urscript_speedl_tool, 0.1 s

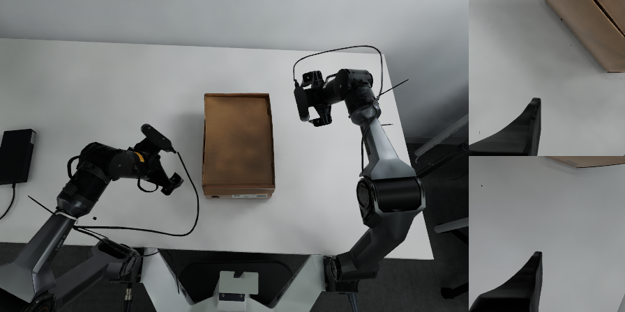R 233 695 487, -15 91 39, -23 -42 88, 99. L -169 685 266, 28 92 27, 76 -4 -64, 99. Camera 882, 2 91 41, 100 -2 0

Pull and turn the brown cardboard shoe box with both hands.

halt
